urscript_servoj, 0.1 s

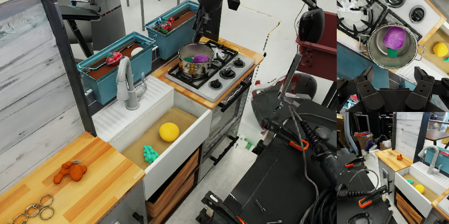R joints -216 -39 73 -128 -74 105, 746 -287 285, 21 18 -96, -64 77 1, 72. Camera 225 398 807, 47 -50 -72, -73 -69 0
servoj([-3.7631, -0.6735, 1.2657, -2.2288, -1.2996, 1.8346])
rq_move(40)

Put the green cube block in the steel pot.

servoj([-3.7718, -0.7107, 1.2684, -2.1920, -1.2990, 1.8256])
rq_move(0)
